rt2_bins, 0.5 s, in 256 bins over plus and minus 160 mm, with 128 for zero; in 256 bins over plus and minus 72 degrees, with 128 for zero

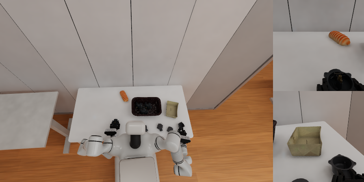R 202 -455 38, 88 -21 -43, -24 -97 -1, 20. L 283 176 58, 88 -3 -48, -3 -100 0, 54. Camera -190 -2 1444, 51 -3 -86, -5 -100 0

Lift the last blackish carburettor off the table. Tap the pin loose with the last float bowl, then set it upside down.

0 137 141 177 128 129 141 255 128 128 159 128 128 128 202
